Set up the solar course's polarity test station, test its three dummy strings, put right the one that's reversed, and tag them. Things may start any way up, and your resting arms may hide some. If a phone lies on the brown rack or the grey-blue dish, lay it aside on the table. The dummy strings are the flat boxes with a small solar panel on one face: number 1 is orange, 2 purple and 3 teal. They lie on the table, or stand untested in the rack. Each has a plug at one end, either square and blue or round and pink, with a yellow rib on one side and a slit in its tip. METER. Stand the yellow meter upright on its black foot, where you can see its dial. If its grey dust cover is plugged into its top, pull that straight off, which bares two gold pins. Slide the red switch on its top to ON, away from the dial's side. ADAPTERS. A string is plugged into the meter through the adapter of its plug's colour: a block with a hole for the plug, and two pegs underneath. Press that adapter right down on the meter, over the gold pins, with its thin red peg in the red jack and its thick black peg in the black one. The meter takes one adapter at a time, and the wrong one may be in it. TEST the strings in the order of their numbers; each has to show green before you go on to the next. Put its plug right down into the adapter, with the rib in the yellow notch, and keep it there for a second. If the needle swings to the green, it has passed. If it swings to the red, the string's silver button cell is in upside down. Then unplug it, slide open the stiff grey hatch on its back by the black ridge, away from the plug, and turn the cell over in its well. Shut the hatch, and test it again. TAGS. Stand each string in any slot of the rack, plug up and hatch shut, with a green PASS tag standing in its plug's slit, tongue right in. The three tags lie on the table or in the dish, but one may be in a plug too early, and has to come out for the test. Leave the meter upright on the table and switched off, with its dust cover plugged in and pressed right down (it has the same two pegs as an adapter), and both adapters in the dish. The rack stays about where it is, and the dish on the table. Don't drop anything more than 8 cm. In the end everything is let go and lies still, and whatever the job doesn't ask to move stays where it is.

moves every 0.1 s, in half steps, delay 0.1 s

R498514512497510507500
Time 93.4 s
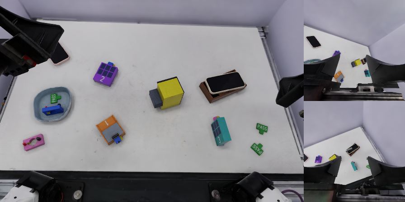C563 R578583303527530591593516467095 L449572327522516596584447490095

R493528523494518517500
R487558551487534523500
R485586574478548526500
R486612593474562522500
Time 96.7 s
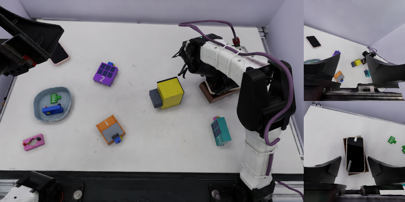C563 R574656357584550520524498403095 L449573327522516596584447490095

hold
R502508505503498503500
R507516511505496504500
R512524509505496504500
R520530503
R521526501
R518520504
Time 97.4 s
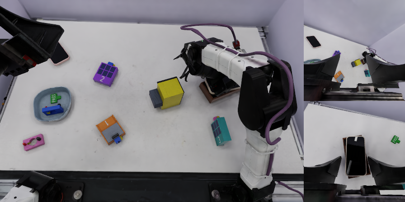C563 R576661358584550520524499403095 L449573327522516596584447490095

R516514504502496501500
R515510499
R511504498
R510498497
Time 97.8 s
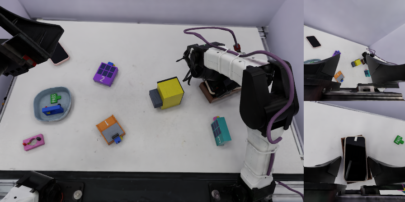C563 R578665358584551520525498403095 L449573327522516596584447490095

R504490501
R504488501
R504488500502498501460
R505488498502498501460
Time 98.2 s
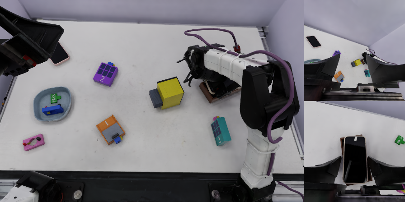C563 R579666358584551520525498403093 L449573327522516596584447490095

R503488499504500500460
R503488499503500499460
R502488501503500499460
R502488501
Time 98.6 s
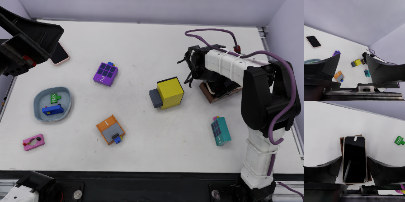C563 R579666357584551521526498403090 L449573327522516596584447490095

R502488501
R502488501
R501488503
R501490503
R501490503
R501490503
R502494501
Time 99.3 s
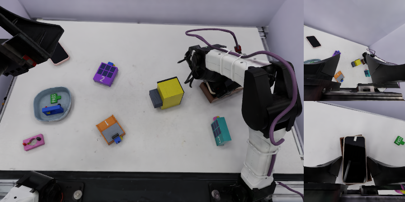C563 R579665357584551521525498403090 L449573327522516596584447490095

R502494501
hold
hold
R500498500500500500514
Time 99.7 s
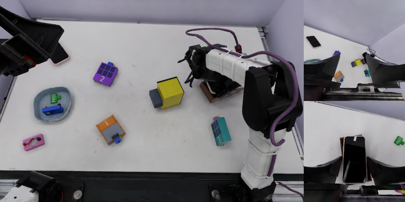C563 R579665357583551521525499403090 L449573327522516596584447490095

R502498501500500500505
R501498503500500500505
R497508501
R494524498495500502500
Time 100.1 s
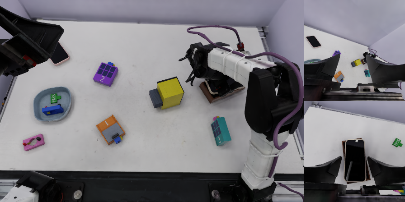C563 R580661358584549523526501403094 L449573327522517596584447490095

R493530497492500504500
R494530498492500504500
R494528498492500504500
R496526494492502504500
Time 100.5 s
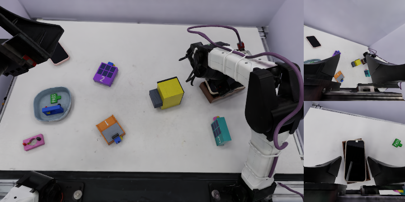C563 R580661358584548523526501403094 L449573327522517596584447490095

R497518490492502504500
R490496486495502502500
R484480481495504502500
R474466484
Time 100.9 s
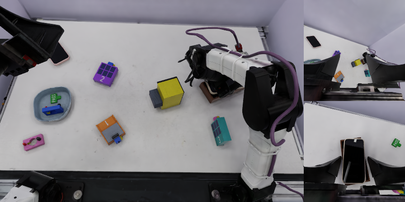C563 R580663357585548521525496403094 L449573327522517596584447490095

R467456485500502504500
R463464490502500505500
R460472492504500506500
R471480493504500506500
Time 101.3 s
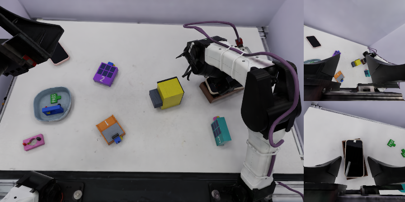C563 R577657357585548520525496403094 L449573327522517596584447490095

R481488495504502506500
R486498491502502505500
R488500493502502505500
R488500493502502505500
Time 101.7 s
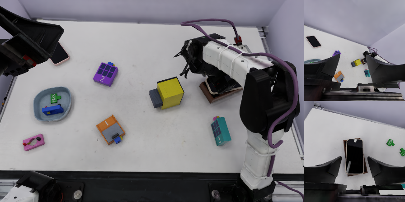C563 R576655357585548521526497403094 L449573327522517596584447490095

R487500495502502505500
R489500496502502505500
R490498498
R496498500
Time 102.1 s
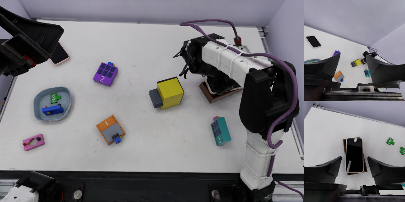C563 R575655356585549521525498403094 L449573327522517596584447490095

hold
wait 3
R505512508502498501500
R509524516506498502500
R515534516
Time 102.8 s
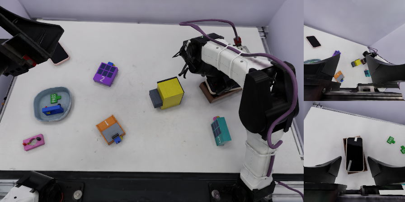C563 R574655357584550521525500403094 L449573327522517596584447490095

R520544510
R526542504498498499500
R528538504
R527530502496498499500
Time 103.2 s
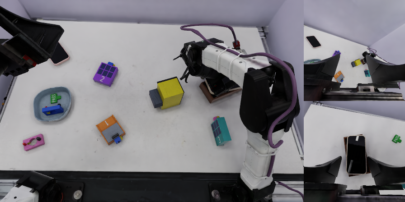C563 R575660358583551523525502403094 L449573327522517596584447490095

R527530497494498498500
R521522495494500498500
R518516496
R514512497
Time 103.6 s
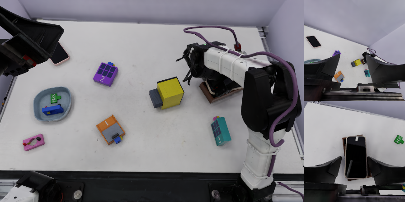C563 R577662358583551522525501403094 L449573327522517596584447490095

R512512496
R512512496497498497460
R512512496497498497460
R512510496497500497460
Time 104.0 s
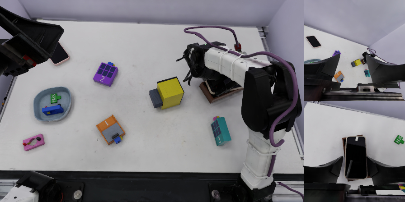C563 R577663358583551522526500403079 L449573327522517596584447490095

R510508497498500499460
R510508497498500499460
R510508495498500499460
R510508497
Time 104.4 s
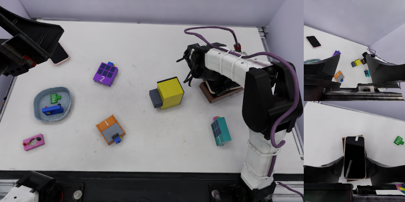C563 R577663358583551523527500404075 L449573327522517596584447490095

R510508497
R508508496
R508508495
R508508495
R508508495
R508508495
R508508495
R508506495
R508508495
R508508495
R508508495
R508508495
R508508495
R508508495
R508508495
R508508495
R511490489493504497490
R513470483489502496490
R508448496489498496490
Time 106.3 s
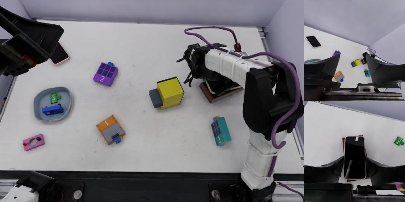C563 R577663358583551523527500404075 L449573327522517596584447490095

R501424509487492495490
R474412565494478498490
R446406616503464499490
R427436654506456500490
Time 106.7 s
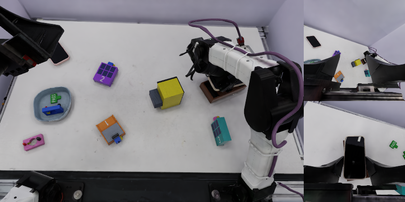C563 R578657361582552523530495405075 L449573327522517596584447490095

R416476667504454500490
R418520657504464500490
R421540643508474501490
R437544607512482502490
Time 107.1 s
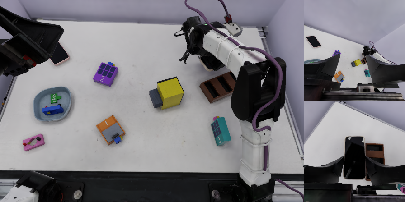C563 R570657383577553536545495411075 L449573327522517596584447490095

R449540573512488502490
R460522538511492500490
R466506528511494500490
R467488524513494500490
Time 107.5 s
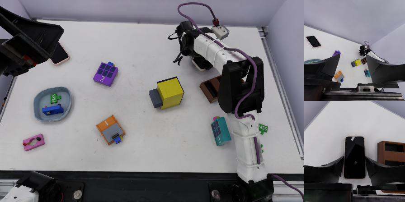C563 R567670390575554538549493413075 L449573327522517596584447490095

R467474524515496501490
R468472522515496501490
R470472519513496500490
R470472519513496500490
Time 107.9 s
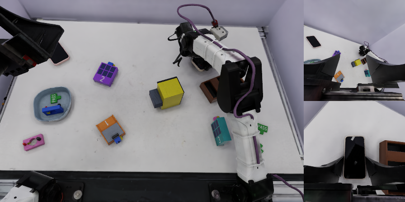C563 R567671391575553539549493413075 L449573327522517596584447490095

R470472519513496500490
R471472519513496500490
R479476516511498500490
R492482510509500499490
R505490504
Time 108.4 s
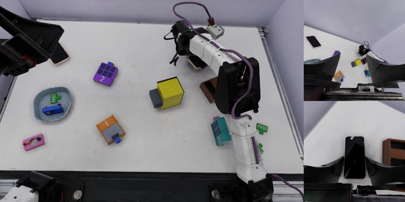C563 R562668393573553543552498415075 L449573327522517596584447490095

R511496500
R511496498
R510496497
R507498498
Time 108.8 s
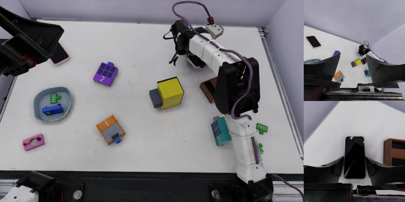C563 R562667394573552544552499415075 L449573327522517596584447490095

R505498498
R503500497
hold
hold
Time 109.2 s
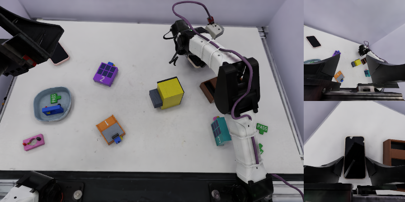C563 R562667394574551544552499414075 L449573327522517596584447490095

R501502496
hold
hold
R500496500
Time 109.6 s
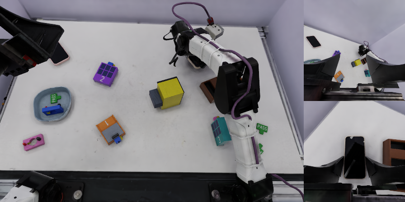C563 R562668393574551543552498414075 L449573327522517596584447490095

R499494502
R499494502
R499502504
R498510506
R498518506
R499526504
R499530502
R500536496
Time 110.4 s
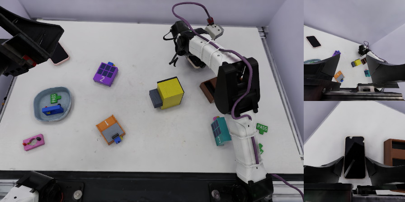C563 R562668394574551544551500414075 L449573327522517596584447490095

R501530496
R501526498
R500518500
R500516500
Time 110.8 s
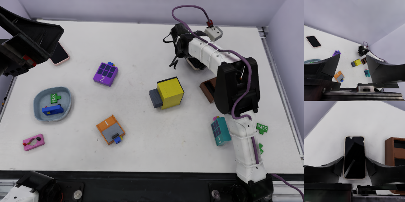C563 R562670394574551544552499414075 L449573327522517596584447490095

R500516500
R501516498
R501516498
R501516498
R501516498
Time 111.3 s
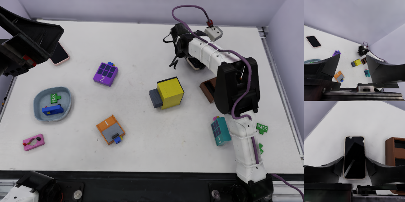C563 R562670394574551544551500414075 L449573327522517596584447490095

R501514498
R501508498
R501506498
R501506498
R501506498
R501506498
R499506497
R499506497
R499506497
R501506498
R501506498
R501506498
R499504497 L527500502512520509500
R499502497 L553498501523538517500
